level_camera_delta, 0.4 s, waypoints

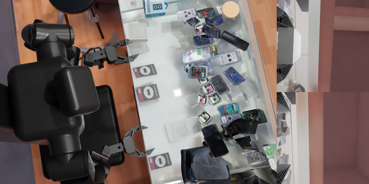R 76 1740 73, 93 21 30, -30 -1 95, 103. L -15 1722 530, 93 20 31, -32 0 95, 68. Camera 1768, 0 99 17, 100 0 0

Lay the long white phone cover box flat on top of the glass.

R554504515500501499500 L500500500500500500485
